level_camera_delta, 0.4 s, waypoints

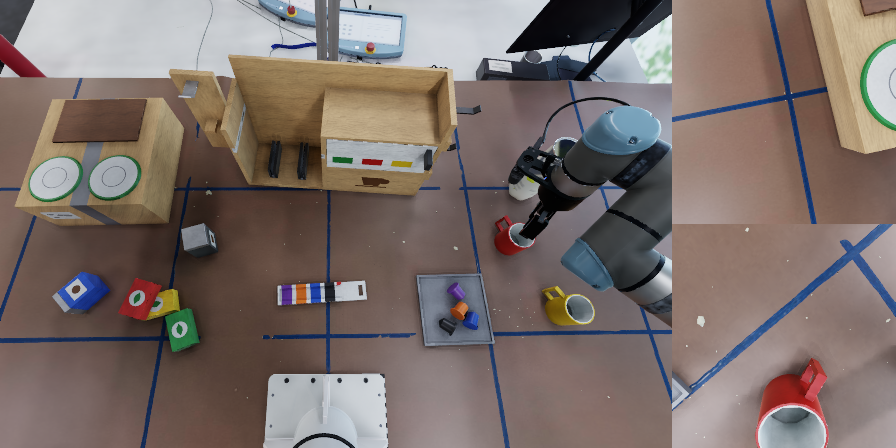R 465 673 256, 13 99 -10, 63 0 78, 88. L -830 555 257, -2 100 8, 99 3 -17, 88. Camera 811, 2 94 34, 100 -2 0

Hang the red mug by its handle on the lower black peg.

R499506497499498500500
